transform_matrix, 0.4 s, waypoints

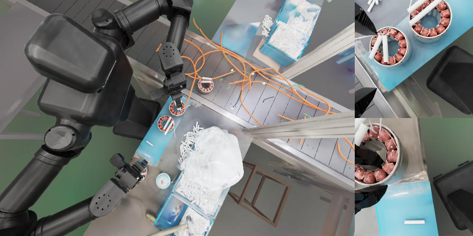R 198 -351 58, 1 0 -100, 45 89 0, 31. L 307 85 112, 0 0 -100, -55 84 0, 94. Camera 371 -159 825, -4 18 -98, 98 21 0
right matrix: -0.893 0.449 0.009 0.198 0.449 0.893 -0.001 -0.351 -0.008 0.003 -1.000 0.058; gripper: 0.031
left matrix: -0.838 -0.546 -0.003 0.307 -0.546 0.838 0.001 0.085 0.002 0.002 -1.000 0.112; gripper: 0.094

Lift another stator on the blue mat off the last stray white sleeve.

right matrix: -0.892 0.452 0.007 0.198 0.452 0.892 0.001 -0.352 -0.006 0.004 -1.000 0.046; gripper: 0.000
